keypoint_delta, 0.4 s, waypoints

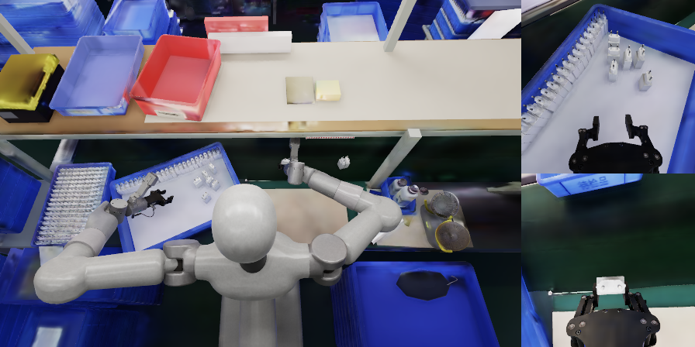R 90 1179 656, -10 81 58, 99 15 -4, 36. L -458 1159 500, 41 71 57, 81 0 -58, 42. Camera 1313, -2 89 46, 100 2 0

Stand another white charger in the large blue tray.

R375496471491510468416495490 L500500500503500498496500503
